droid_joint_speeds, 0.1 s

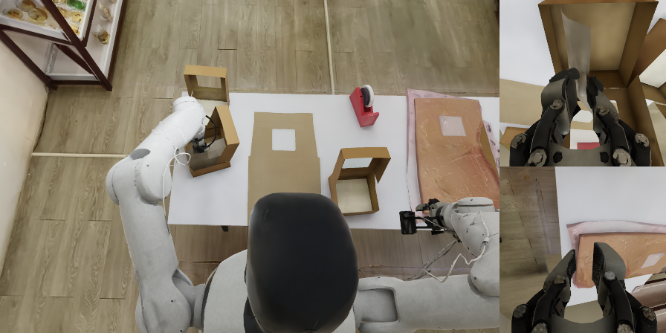R joints -88 67 42 -121 -59 -14 -23, 262 -502 220, 24 2 -97, 97 8 25, 19. L joints -35 -76 69 -68 165 42 33, 522 243 154, 3 0 -100, 95 30 3, 8. Camera 56 58 1252, 33 0 -94, 0 -100 0

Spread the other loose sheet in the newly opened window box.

[0.00, 0.00, 0.00, 0.00, 0.00, 0.00, 0.00, 0.84, 0.10, -0.01, 0.00, 0.15, 0.16, -0.09, -0.15, 0.96]
